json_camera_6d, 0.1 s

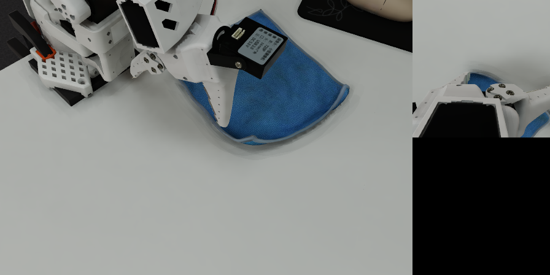R 0 -23 372, 27 70 67, -78 -25 58, 94. Camera 352, 3 -54 -84
{"arm": {"position": [0.000, -0.023, 0.372], "rotation": [-0.569, 0.672, -0.473, -0.777, -0.252, 0.577], "gripper": 0.094}}

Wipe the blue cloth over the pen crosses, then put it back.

{"arm": {"position": [0.031, -0.029, 0.374], "rotation": [-0.560, 0.697, -0.448, -0.799, -0.312, 0.514], "gripper": 0.072}}
